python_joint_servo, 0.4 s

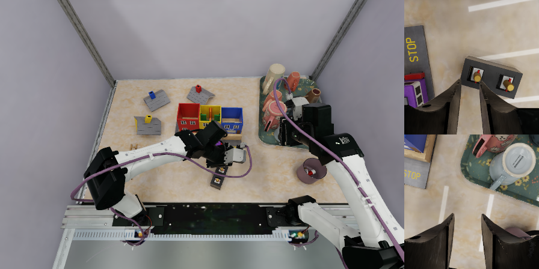R joints 12 54 59 -50 2 0, 256 -259 211, 69 12 -71, 18 -98 0, 33. L joints -56 92 67 -33 23 38, 185 -37 111, -4 -63 -77, -99 14 -7, 21. Camera -110 21 863, 50 3 -87, 0 -100 -3
right.servo_j([0.204, 0.950, 1.035, -0.878, 0.036, 0.002])
right.gripper.move(0.033)
left.servo_j([-0.971, 1.609, 1.169, -0.570, 0.395, 0.659])
left.gripper.move(0.021)

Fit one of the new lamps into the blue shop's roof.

left.servo_j([-0.979, 1.672, 1.170, -0.570, 0.384, 0.645])
left.gripper.move(0.034)
